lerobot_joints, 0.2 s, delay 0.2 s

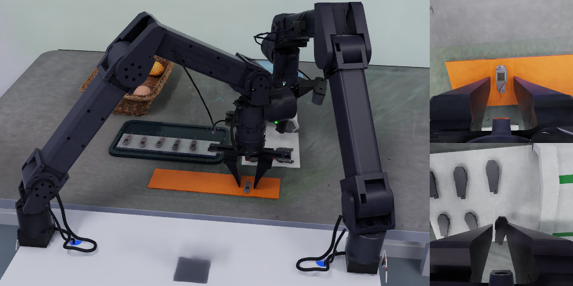R joints 21 133 108 -67 4 114, 413 -144 42, -2 0 -100, 100 -4 -2, 15. L joints -61 131 102 -60 -1 -56, 213 -79 16, -2 1 -100, 8 100 1, 26. Camera -820 -138 761, 84 11 -53, 12 -99 0
{"right_j1.pos": 20.7, "right_j2.pos": 133.1, "right_j3.pos": 108.0, "right_j4.pos": -66.5, "right_j5.pos": 3.8, "right_j6.pos": 114.1, "right_grip.pos": 18, "left_j1.pos": -61.2, "left_j2.pos": 130.6, "left_j3.pos": 101.8, "left_j4.pos": -60.4, "left_j5.pos": -1.4, "left_j6.pos": -56.0, "left_grip.pos": 30}

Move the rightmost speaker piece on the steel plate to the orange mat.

{"right_j1.pos": 20.6, "right_j2.pos": 133.2, "right_j3.pos": 108.2, "right_j4.pos": -66.6, "right_j5.pos": 3.8, "right_j6.pos": 114.4, "right_grip.pos": 9, "left_j1.pos": -55.4, "left_j2.pos": 125.5, "left_j3.pos": 100.5, "left_j4.pos": -63.0, "left_j5.pos": -1.1, "left_j6.pos": -52.7, "left_grip.pos": 31}
